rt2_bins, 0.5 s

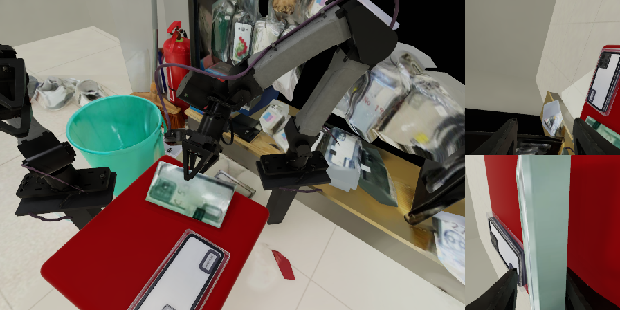R -90 -2 432, -68 45 -57, 48 -31 -82, 33. L -125 219 640, -80 -58 -15, -5 32 -95, 40. Camera -415 2 861, 65 -18 -74, -18 -98 9

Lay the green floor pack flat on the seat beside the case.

0 128 128 127 126 125 128 157 128 128 128 128 128 128 141
